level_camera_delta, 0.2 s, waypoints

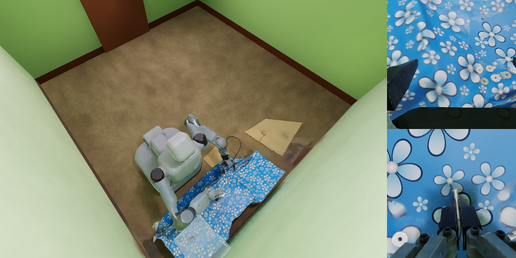R 232 1858 292, 34 94 5, 15 0 -99, 4. L 337 1752 486, 31 59 -75, -91 -4 -41, 101. Camera 1860, 0 88 48, 100 0 0

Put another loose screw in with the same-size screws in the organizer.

R499478498500500500498
